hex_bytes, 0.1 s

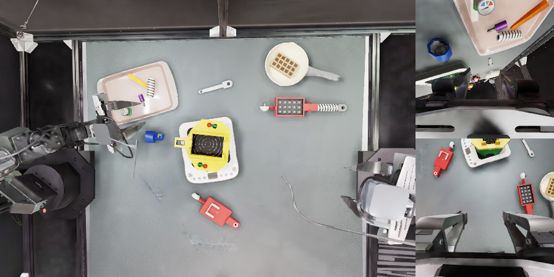R 253 537 -105, -51 86 8, 17 1 99, 53. L -219 682 43, 77 57 29, -15 -29 95, 45. Camera 773, -6 100 -3, 100 6 0

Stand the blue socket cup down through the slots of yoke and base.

8008008008008008000378097788058A27AF7B72BB
